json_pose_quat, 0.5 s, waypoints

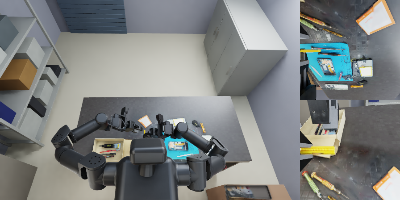R 308 13 145, -1 70 -71, 0 -71 -70, 12. L 347 61 174, 0 -70 -71, -1 -71 70, 35. Camera -127 -1 1329, 54 -1 -84, 0 -100 2
{"right": {"position": [0.308, 0.013, 0.145], "rotation": [0.379, -0.926, -0.002, 0.003], "gripper": 0.012}, "left": {"position": [0.347, 0.061, 0.174], "rotation": [0.381, 0.925, -0.006, 0.002], "gripper": 0.035}}

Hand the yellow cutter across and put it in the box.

{"right": {"position": [0.307, 0.017, 0.145], "rotation": [0.384, -0.923, 0.000, 0.003], "gripper": 0.000}, "left": {"position": [0.344, 0.035, 0.150], "rotation": [0.384, 0.923, -0.001, -0.001], "gripper": 0.034}}
